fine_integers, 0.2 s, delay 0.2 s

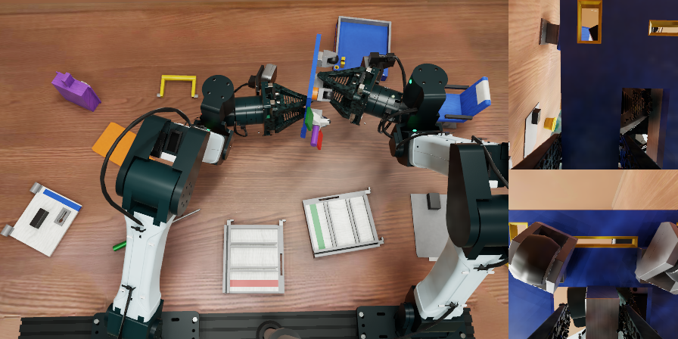R 439 -100 174, 43 90 -8, -16 -1 -99, 28. L 416 -68 124, 6 -100 1, 17 2 99, 31. Camera 18 46 899, 33 -1 -95, -3 -100 0
43894,-9980,17405,-15867,4764,-2392,2823,41633,-6844,12390,15554,1767,-855,3098

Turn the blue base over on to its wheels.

43648,-10518,17453,-15881,4818,-2338,4892,41606,-6839,12410,15548,1751,-843,2050
